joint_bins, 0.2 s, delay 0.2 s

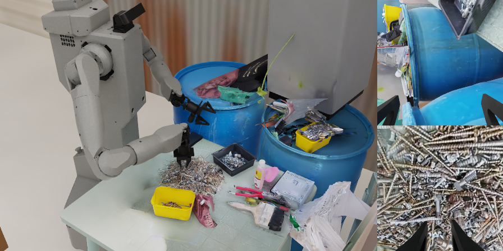R joints -36 -39 73 107 40 -41 81, 402 -54 49, 1 0 -100, 91 41 1, 26. L joints -18 55 -28 -125 -46 44 5, 444 252 163, 93 0 -37, -37 1 -93, 89. Camera 949 -1442 1317, -29 77 -56, 94 35 0

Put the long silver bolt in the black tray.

129 129 128 126 128 129 126 73 128 128 128 128 128 128 128 252
